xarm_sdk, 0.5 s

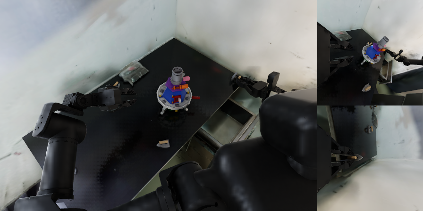R 531 -275 24, 89 38 -26, 40 -92 1, 11. L 416 336 182, 35 -74 -58, -81 7 -58, 21. Camera -29 326 767, 54 -12 -83, -21 -98 1
right.set_servo_cartesian([530.8, -274.6, 24.0, 178.2, -74.8, 25.0])
right.set_gripper_position(99)
left.set_servo_cartesian([415.6, 336.3, 182.2, -134.8, -34.8, -125.1])
left.set_gripper_position(188)

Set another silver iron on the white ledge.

right.set_servo_cartesian([523.1, -256.4, 57.3, 177.5, -73.4, 27.5])
right.set_gripper_position(0)
left.set_servo_cartesian([415.6, 336.2, 182.1, -134.8, -34.9, -125.0])
left.set_gripper_position(202)
